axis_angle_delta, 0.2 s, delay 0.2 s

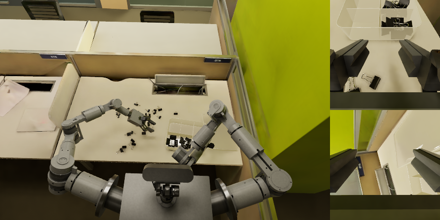R 390 -281 281, 73 -50 -47, -39 26 -88, 74. L 506 110 126, -11 -76 -64, -99 14 0, 45. Camera -178 8 1437, 54 1 -84, 4 -100 1

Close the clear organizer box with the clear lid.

right position: -1.1 2.3 -7.8; rotation: 0.99 -0.10 -0.13 6.7
left position: 0.0 0.0 0.0; gripper: 4.5
